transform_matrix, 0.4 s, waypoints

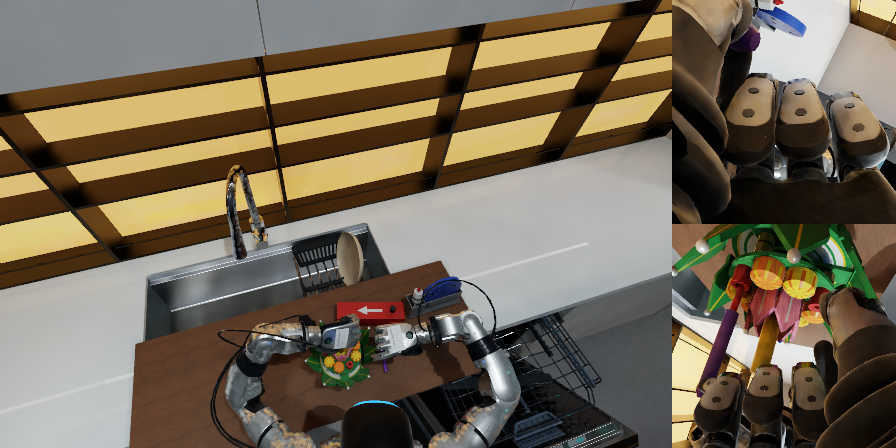R 229 -39 183, -10 36 -93, 24 -90 -37, 25, tips 13 -87 144, 10 -123 142, 12 -90 92, 28 -90 92, 44 -95 87. L 290 40 220, 79 -22 -58, -27 -96 0, 9, tips -5 102 131, -7 122 131, 0 97 84, 14 99 85, 28 102 82. Camera -56 61 1038, 63 1 -78, 1 -100 -1
right matrix: 0.965 0.242 -0.103 0.229 0.263 -0.897 0.356 -0.039 -0.006 -0.370 -0.929 0.183; gripper: 0.025; thumb: 0.013 -0.087 0.144; index: 0.010 -0.123 0.142; middle: 0.012 -0.090 0.092; ring: 0.028 -0.090 0.092; little: 0.044 -0.095 0.087
left matrix: 0.556 -0.267 0.788 0.290 -0.154 -0.964 -0.218 0.040 0.817 0.000 -0.576 0.220; gripper: 0.009; thumb: -0.005 0.102 0.131; index: -0.007 0.122 0.131; middle: 0.000 0.097 0.084; ring: 0.014 0.099 0.085; little: 0.028 0.102 0.082

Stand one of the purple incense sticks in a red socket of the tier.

right matrix: 0.965 0.243 -0.103 0.229 0.264 -0.897 0.356 -0.039 -0.006 -0.371 -0.929 0.183; gripper: 0.029
left matrix: 0.549 -0.271 0.790 0.291 -0.161 -0.962 -0.219 0.039 0.820 -0.007 -0.572 0.211; gripper: 0.000; thumb: -0.005 0.101 0.132
